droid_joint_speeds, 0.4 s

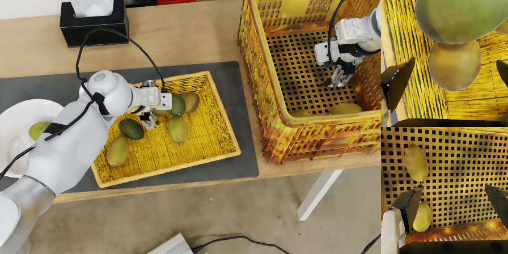R joints 49 52 -87 38 31 8 -79, 696 -394 226, 28 18 -94, 96 3 29, 74. L joints -24 -75 65 -46 -20 13 51, 753 13 47, 38 -32 -87, -90 10 -43, 88. Camera 170 -6 1003, 47 -6 -88, -12 -99 0

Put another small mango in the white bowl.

[0.34, -0.20, 0.10, 0.63, 0.09, -0.86, 0.28, 0.27, 0.02, -0.03, 0.00, 0.07, 0.00, -0.04, 0.00, 0.34]
